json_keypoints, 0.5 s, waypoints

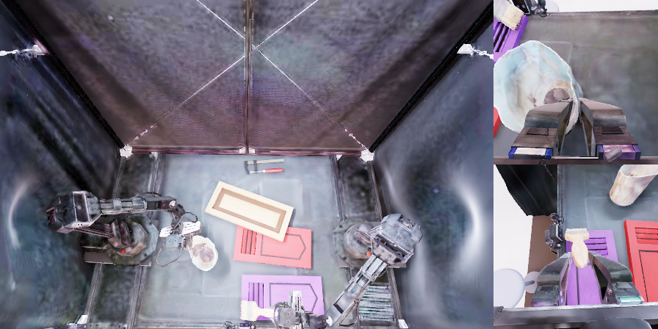R -259 -98 142, 5 74 -67, 100 -3 5, 27. L -37 221 100, -60 -22 -77, -16 98 -15, 5. Camera -217 4 1241, 43 0 -90, 1 -100 1
{"right": {"points": [-265.3, -187.0, 222.7, -282.3, -97.5, 141.2, -235.6, -98.7, 143.5]}, "left": {"points": [34.9, 247.1, 192.7, -38.7, 233.2, 98.1, -34.7, 208.4, 102.0]}}

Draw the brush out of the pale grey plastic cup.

{"right": {"points": [-263.3, -205.6, 220.3, -274.2, -116.8, 138.4, -238.5, -117.9, 140.2]}, "left": {"points": [34.2, 247.6, 192.4, -39.1, 232.8, 97.8, -35.4, 209.9, 101.4]}}
